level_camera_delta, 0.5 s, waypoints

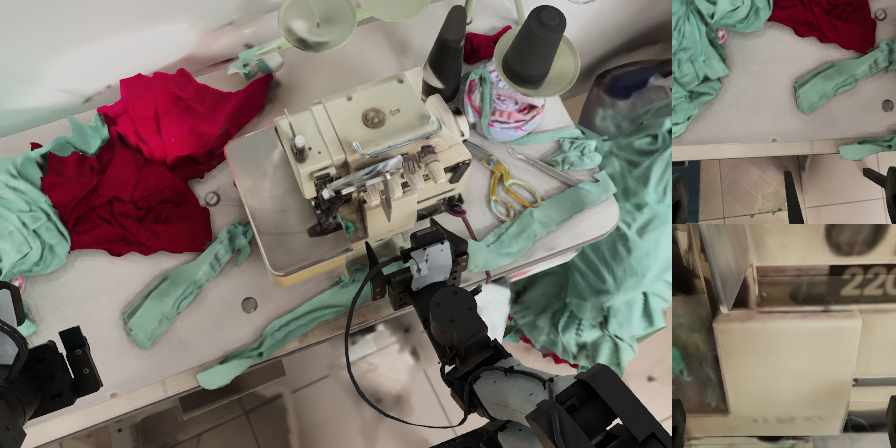R 95 954 311, -35 25 90, 93 0 36, 98. L -318 744 105, -15 88 45, 94 -1 34, 98. Camera 1059, 0 94 33, 100 0 0

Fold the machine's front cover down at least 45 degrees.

R499489502505500502500
